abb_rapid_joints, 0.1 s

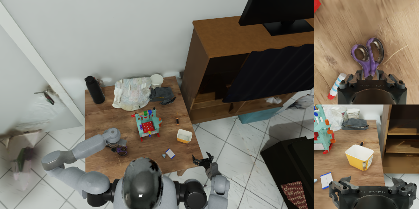R joints -122 73 72 135 20 -33 -37, 293 -349 132, 77 20 -60, 24 -97 -1, 102. L joints 24 -26 38 -117 25 41 83, 332 261 26, 2 7 -100, -97 24 0, 36. Camera -81 -37 1403, 52 0 -86, 3 -100 2
T_ROB_R: MoveAbsJ [-121.5,73.4,72.1,134.8,20.3,-33.4,-37.4], vmax, fine, tool0;
T_ROB_R: g_MoveTo 101.8;
T_ROB_L: MoveAbsJ [23.9,-26.1,38.4,-117.4,25.2,41.3,82.9], vmax, fine, tool0;
T_ROB_L: g_MoveTo 35.6;

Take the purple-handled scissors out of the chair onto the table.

T_ROB_L: MoveAbsJ [24.5,-26.3,38.7,-116.9,25.3,41.2,82.1], vmax, fine, tool0;
T_ROB_L: g_MoveTo 0.0;
